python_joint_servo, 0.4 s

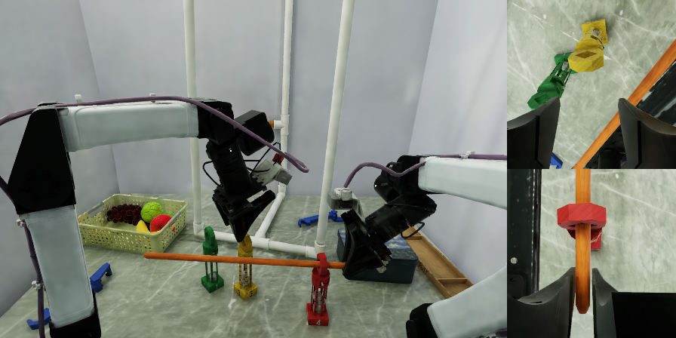R joints 5 62 47 -72 -49 -84, 145 -186 137, -2 76 -65, 100 2 -1, 12. L joints -57 93 91 -69 -3 5, 193 42 199, 24 -26 -94, -86 -50 -8, 56. Camera -321 -11 520, 94 3 -35, 3 -100 0
right.servo_j([0.081, 1.073, 0.820, -1.260, -0.862, -1.461])
right.gripper.move(0.012)
left.servo_j([-0.997, 1.616, 1.596, -1.212, -0.045, 0.095])
left.gripper.move(0.056)

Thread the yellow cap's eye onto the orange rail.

right.servo_j([0.082, 1.075, 0.803, -1.235, -0.854, -1.466])
right.gripper.move(0.000)
left.servo_j([-0.957, 1.647, 1.597, -1.155, 0.014, 0.051])
